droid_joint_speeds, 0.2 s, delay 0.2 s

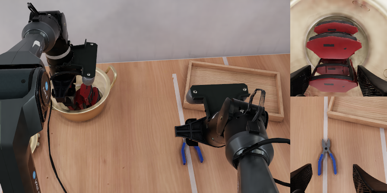R joints -17 62 -31 9 40 -17, 227 -178 103, 44 2 -90, -1 -100 -3, 66. L joints -4 117 -88 -1 65 89, 402 146 53, 1 -1 -100, -100 0 -1, 71. Camera -133 -22 713, 61 -3 -79, -5 -100 0

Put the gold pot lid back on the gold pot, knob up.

[0.00, 0.00, 0.00, 0.00, 0.00, 0.00, 0.34, 0.08, -0.55, 0.19, -0.04, -0.09, -0.06, 0.31]
